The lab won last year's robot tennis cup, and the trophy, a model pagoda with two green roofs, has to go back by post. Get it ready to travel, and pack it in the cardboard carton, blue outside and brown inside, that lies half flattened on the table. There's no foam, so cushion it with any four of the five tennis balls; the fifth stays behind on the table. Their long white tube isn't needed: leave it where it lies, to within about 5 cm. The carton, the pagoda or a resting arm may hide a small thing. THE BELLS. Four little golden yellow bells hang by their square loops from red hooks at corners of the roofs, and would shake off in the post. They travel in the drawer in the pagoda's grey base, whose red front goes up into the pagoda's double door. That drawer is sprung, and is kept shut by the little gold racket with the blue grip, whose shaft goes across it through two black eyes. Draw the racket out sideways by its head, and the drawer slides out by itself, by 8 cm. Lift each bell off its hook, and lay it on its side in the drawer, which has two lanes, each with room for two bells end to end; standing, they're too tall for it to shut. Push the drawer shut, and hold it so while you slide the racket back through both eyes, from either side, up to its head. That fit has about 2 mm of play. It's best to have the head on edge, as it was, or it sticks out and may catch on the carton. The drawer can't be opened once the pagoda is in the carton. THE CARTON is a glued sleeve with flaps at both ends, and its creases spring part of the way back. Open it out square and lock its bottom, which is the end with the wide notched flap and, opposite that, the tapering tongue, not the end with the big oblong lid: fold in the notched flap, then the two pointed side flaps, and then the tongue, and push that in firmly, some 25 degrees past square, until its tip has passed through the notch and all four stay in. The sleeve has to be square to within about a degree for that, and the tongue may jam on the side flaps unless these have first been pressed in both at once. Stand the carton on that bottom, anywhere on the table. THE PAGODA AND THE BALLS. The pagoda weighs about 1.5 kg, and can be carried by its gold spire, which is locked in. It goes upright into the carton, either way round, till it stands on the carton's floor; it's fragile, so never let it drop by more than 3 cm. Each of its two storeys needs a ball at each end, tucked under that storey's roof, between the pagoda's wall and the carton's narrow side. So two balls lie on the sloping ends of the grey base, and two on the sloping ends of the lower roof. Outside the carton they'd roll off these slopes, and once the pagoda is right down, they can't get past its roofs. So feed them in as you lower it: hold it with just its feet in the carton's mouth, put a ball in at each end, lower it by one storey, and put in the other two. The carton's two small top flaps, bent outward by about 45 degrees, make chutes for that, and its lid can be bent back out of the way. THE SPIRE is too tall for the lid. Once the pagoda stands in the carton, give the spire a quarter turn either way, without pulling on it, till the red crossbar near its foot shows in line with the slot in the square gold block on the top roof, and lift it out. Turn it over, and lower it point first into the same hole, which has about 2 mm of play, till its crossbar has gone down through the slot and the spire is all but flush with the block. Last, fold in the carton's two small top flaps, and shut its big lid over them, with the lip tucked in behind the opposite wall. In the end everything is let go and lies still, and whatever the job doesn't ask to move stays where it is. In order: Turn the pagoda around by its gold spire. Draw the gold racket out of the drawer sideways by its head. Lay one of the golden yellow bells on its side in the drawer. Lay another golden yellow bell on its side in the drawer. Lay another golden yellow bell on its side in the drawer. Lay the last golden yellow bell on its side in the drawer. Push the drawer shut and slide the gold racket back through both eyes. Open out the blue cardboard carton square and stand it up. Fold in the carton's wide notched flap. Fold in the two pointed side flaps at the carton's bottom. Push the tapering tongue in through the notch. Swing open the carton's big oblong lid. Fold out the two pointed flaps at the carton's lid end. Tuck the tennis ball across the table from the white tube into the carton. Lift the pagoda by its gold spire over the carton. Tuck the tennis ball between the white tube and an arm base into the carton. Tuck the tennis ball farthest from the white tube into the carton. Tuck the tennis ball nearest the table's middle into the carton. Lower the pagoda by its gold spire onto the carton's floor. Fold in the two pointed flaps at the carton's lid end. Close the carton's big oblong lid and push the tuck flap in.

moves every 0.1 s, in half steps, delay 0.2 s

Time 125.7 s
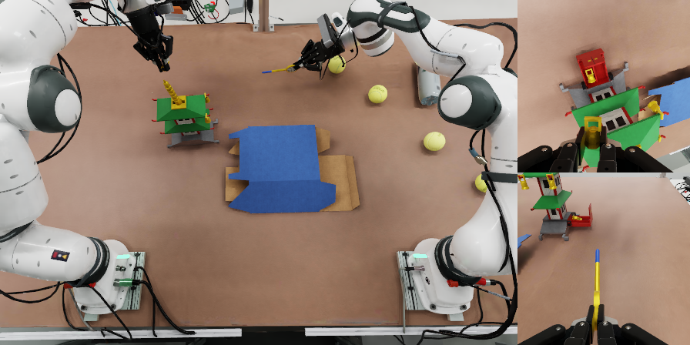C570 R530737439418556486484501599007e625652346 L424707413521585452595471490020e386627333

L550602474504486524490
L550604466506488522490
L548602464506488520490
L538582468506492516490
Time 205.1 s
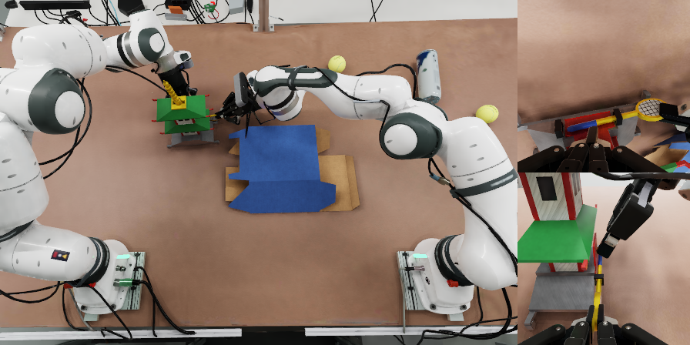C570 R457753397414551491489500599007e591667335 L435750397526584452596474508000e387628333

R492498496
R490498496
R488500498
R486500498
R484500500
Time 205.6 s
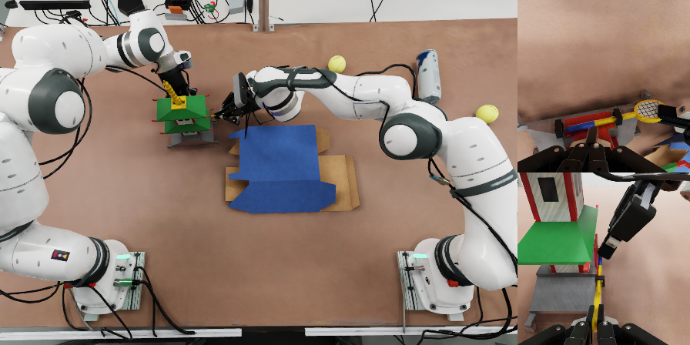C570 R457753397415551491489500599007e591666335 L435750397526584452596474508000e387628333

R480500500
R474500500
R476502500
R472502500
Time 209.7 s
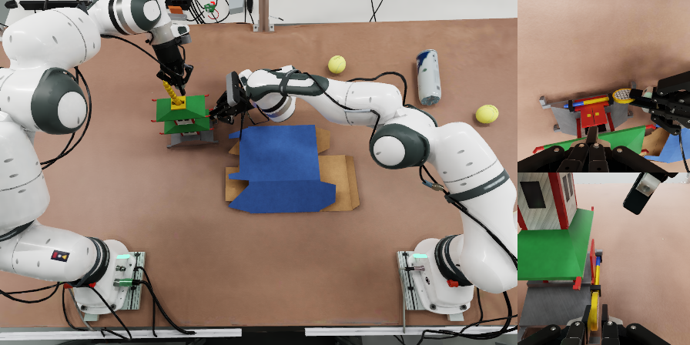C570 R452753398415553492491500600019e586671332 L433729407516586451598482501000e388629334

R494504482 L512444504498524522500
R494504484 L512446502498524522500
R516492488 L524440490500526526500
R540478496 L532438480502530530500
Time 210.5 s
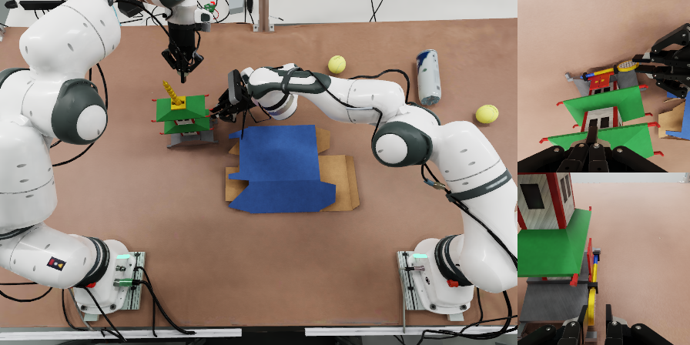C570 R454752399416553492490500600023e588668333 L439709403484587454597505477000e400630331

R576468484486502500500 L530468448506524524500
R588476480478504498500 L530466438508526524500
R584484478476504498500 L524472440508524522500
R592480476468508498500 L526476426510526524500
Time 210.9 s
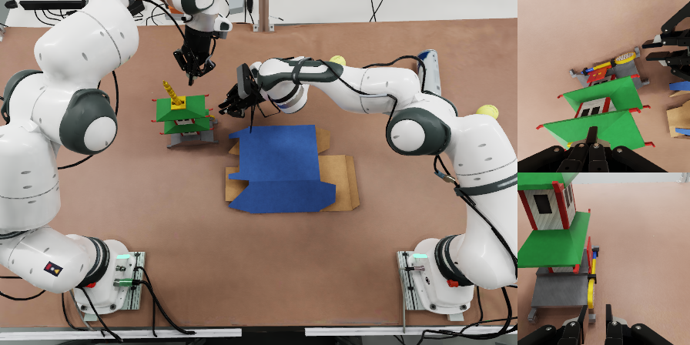C570 R463748401416554491491503600023e595660336 L446705398469587461592518465000e406629327

R596472474464510498500 L526480420512526524500
R590470472464510498500 L524486424512524520500
R594460470462510496500 L528492420514526518500
R598454468462512496500 L528496420516526518500
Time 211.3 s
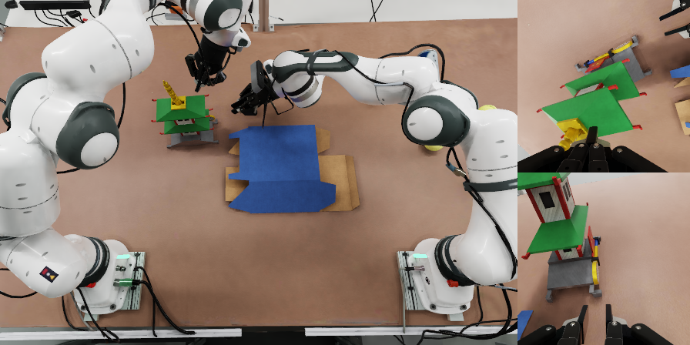C570 R475747401417554486494516599023e602653338 L452702389454584472584531456000e411624319

R594454468464512496500 L526498422516526518500
R598450466464512496505 L526498420516526516500
R598448462464512496505 L526500420518528516500
R596448462464512496505 L524500424518526514500
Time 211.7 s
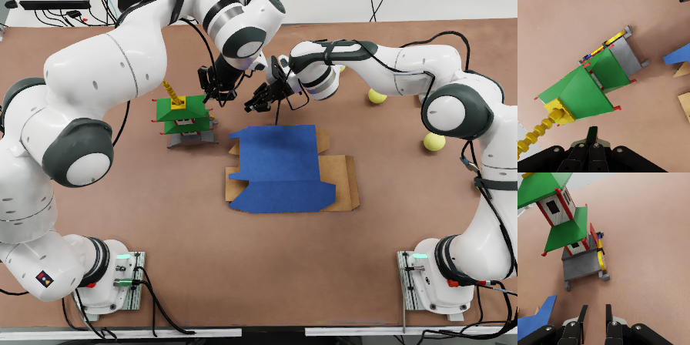C570 R487743400418554481499533594023e610646339 L459700378443581485574543449000e414619311

R596446462464514496500 L522500424520528514500
R596444460464514496500 L522500422522528514500
R592446460466514498500 L520500426520526512500
R592446458466516498500 L518500426522528510500
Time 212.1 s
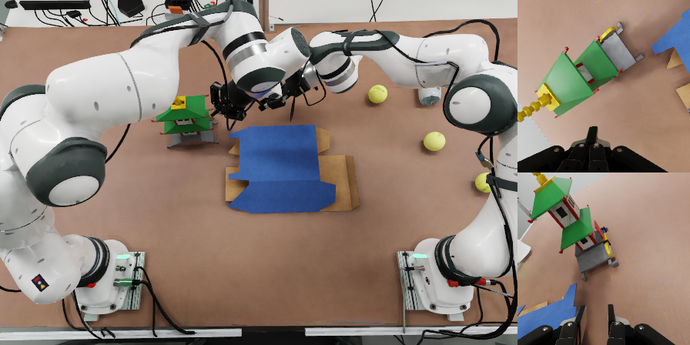C570 R500737397418552476505549587028e618637338 L465700367436577502563555445000e416615303

R594446456464518498500 L516500426522528510500
R588448456466516498500 L512498432522526508500
R590450454464516498500 L510496430524528508500
R590452454464518498500 L508494430526530508500
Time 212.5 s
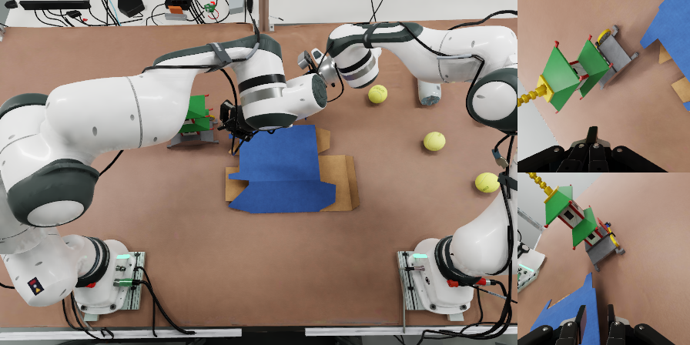C570 R513731394418550472511563577028e625629335 L470700356433571520553565445000e416612295

R578456456468518500500 L504494438522528506500
R580462454466520500500 L502492436524528506500
R584464450464520500500 L500488438526530504500
R572470456468518500500 L498490448522526502500
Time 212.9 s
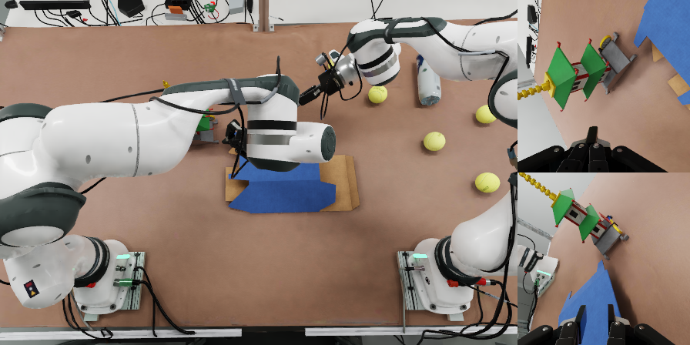C570 R525727390417546469517575564028e630623330 L474700345434565538542574447000e416609288

R574478454468520502505 L494486446524528502500
R576484452466522502505 L490480446526530500500
R562486456470520502505 L488482456522526500500
R566498454468520504500 L484478454524528500500
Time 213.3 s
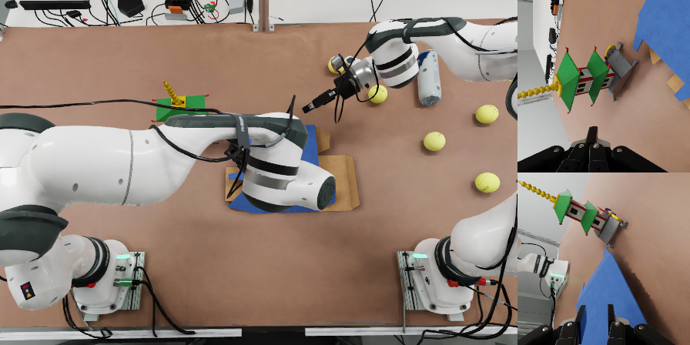C570 R536725385416542467523584549030e635618327 L476698337439558554534581452000e413606282

R566506454466522504500 L480472456526530498500
R556506460472520504500 L480476464522528498500
R554518460472520504500 L474472464522528496500
R552524462470522506500 L470468468522528496500
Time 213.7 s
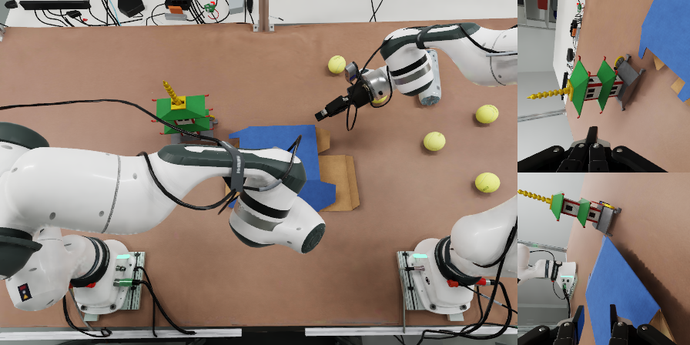C570 R546728379414537466526591533033e639617325 L476696329448550569529587459000e409603277

R546530462470522506500 L468466472522528496500
R538532468474520508500 L468466476520526496500
R528530476478518508500 L470470480516522496500
R518526484482516508500 L472476486512518496500
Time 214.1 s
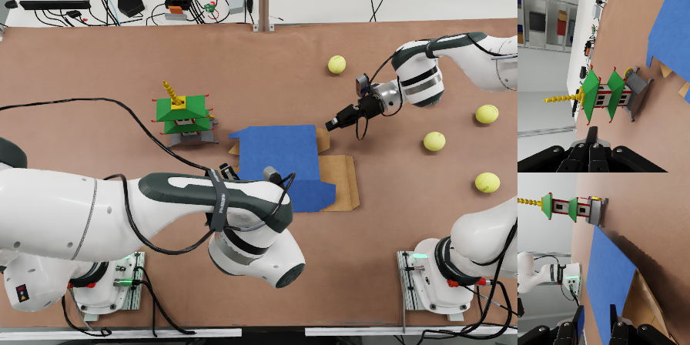C570 R555734373412533467529594518033e642617326 L474692324459542581526590466000e402600271

R510518490486514508500 L476480490510514498500
R506512494488514508500 L480484494508512498500
R504506496492512508500 L484486496506510498500
R504502496492512508500 L486488496506508498500
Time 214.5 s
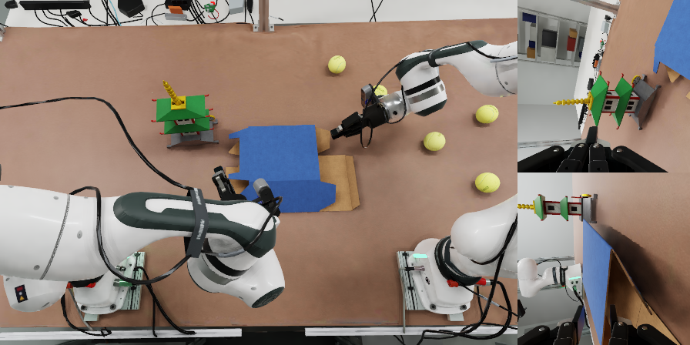C570 R560740369410530468529595508033e645620328 L472688321466537586525592470000e396597268

R504502496494512506500 L488488496506508500500
R504502496494512506500 L488488494506508500500
R504502496494512506500 L488490494504508500500
R500498500494512506500 L488490496504506500500
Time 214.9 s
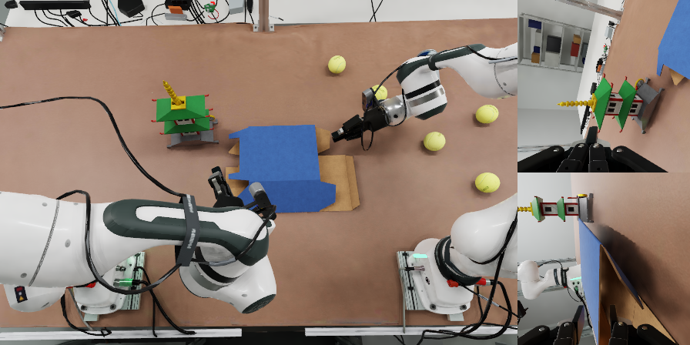C570 R561742368410528468529596504033e646622330 L471687321469535589525593472000e393597267

R498494502496512506500 L490492498
R496490504498510506500 L492492500
R496488504498510506500 L494494500
R494488504498510506500 L494496500
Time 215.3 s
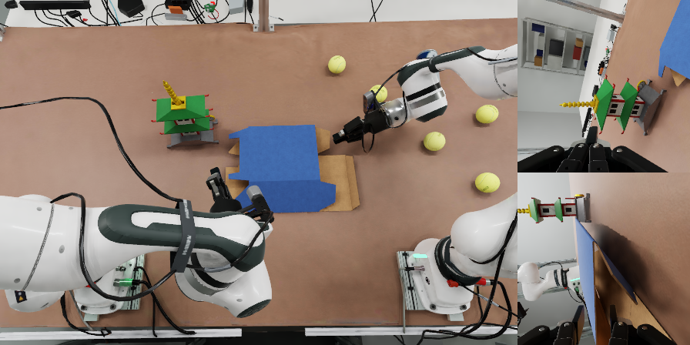C570 R562744368409528469529596502033e646623330 L470686320471534590525593473000e392596266

R494488504500510506500 L494496500
R496488500500506506500 L496496500
R498490498502504504500 L498496502
R500492498 L500498502
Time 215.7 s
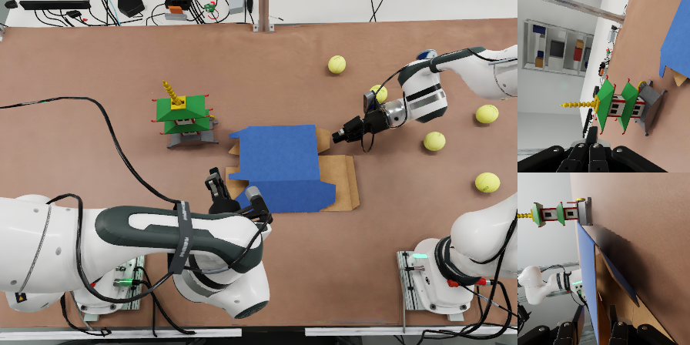C570 R562743368408526471528596500033e647623330 L469686320472533590525593473000e391596266

R498494498
R498496498
R498496498
hold
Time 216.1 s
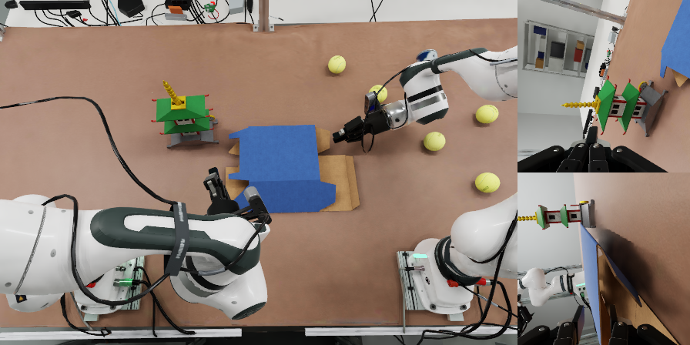C570 R562743368407525472526597500033e647623330 L469686320472533590525593474000e390596265

hold
hold
hold
hold
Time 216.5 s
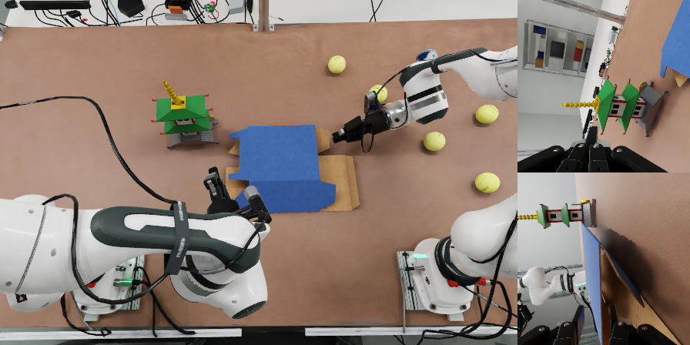C570 R561742368407525472525597500033e647622330 L469686320472533590525593474000e390596265

R502504502
R500504502
R500504502
R472510496
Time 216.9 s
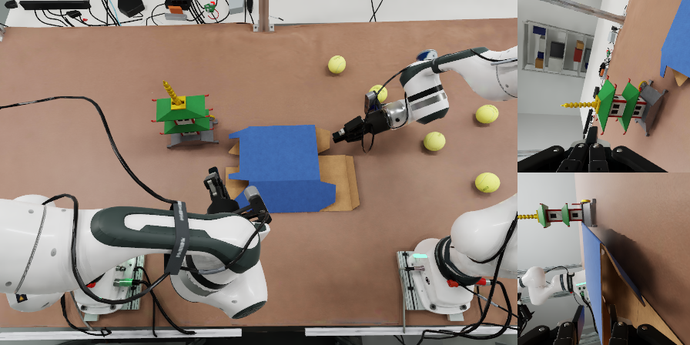C570 R561742368407525472526597501033e647622329 L469686320472533590524593473000e390596265

R442516490
R442518488
R430522482
R428526484
R432528486
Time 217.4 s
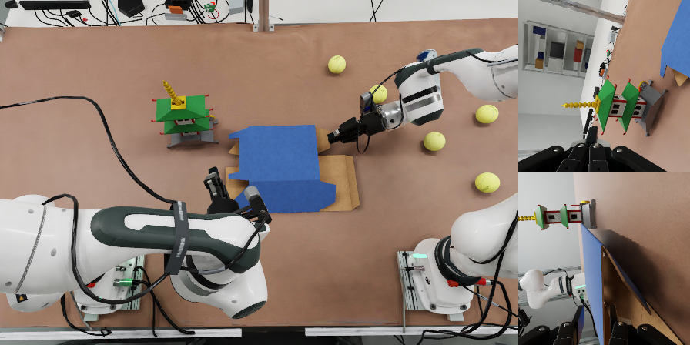C570 R556742367407526473527596500033e645622330 L469686320472533590524593473000e390596265

R436528486
R440528488
R442526492
R456522498498498504480
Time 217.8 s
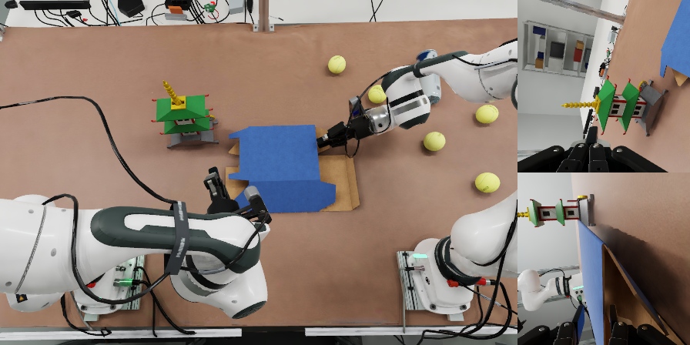C570 R547744364408527473527596501033e642623331 L469686320472533590524593473000e390596265

R470516504498498504480
R482512510500500504481
R486510516500500504495
R486510516
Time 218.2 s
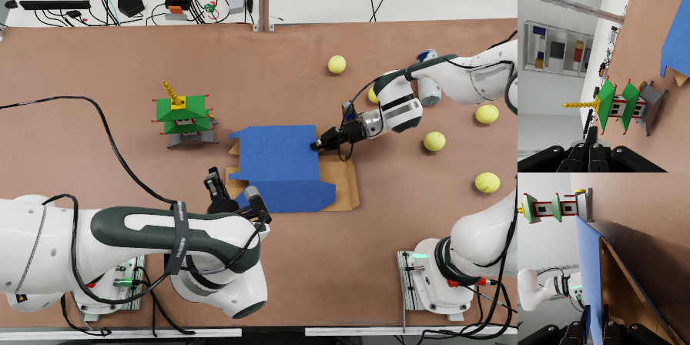C570 R543746361408526472527596500015e640624332 L469686320472533590524593473000e390596265

R486508516
R486508514
R488508508
R492504504
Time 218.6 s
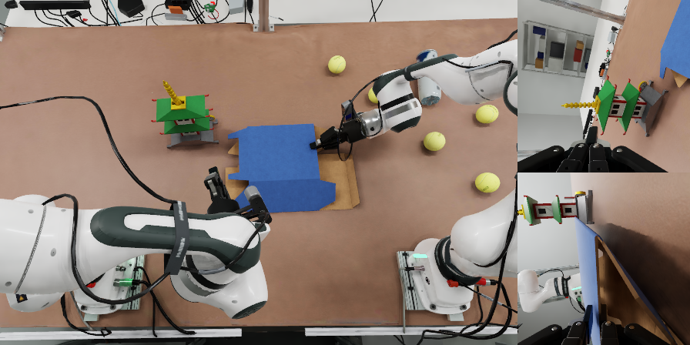C570 R542747362407526472527596500013e640625333 L469685320472533590525593473000e390596265

hold
hold
R504496496
R504496496
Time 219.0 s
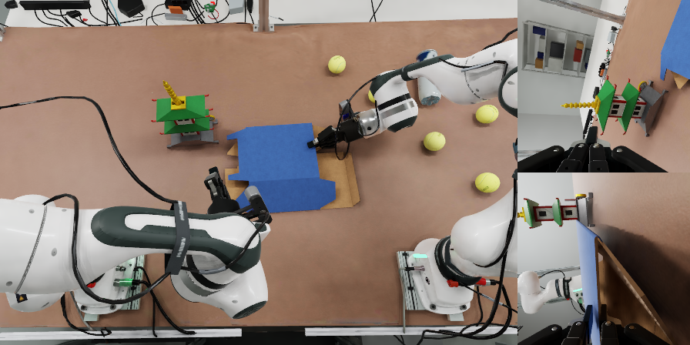C570 R540748363407525472526597500013e640628335 L469686320472533590524593473000e390596265

R498482496
R492468494
R486454496
R482444496
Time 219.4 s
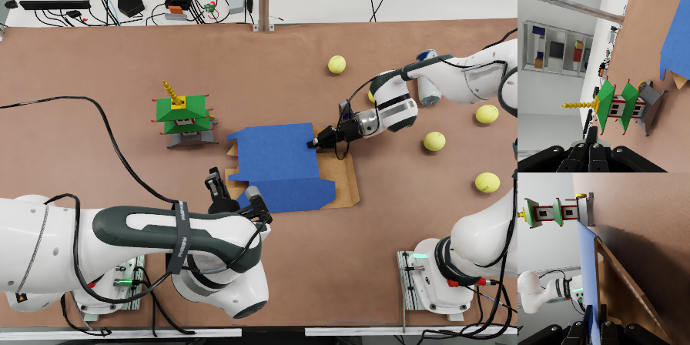C570 R540747363407524472525597500013e640627335 L469686320472533590524593473000e390596265

R482438496
R482436496
R484436492496504496500
R486438488496504496500
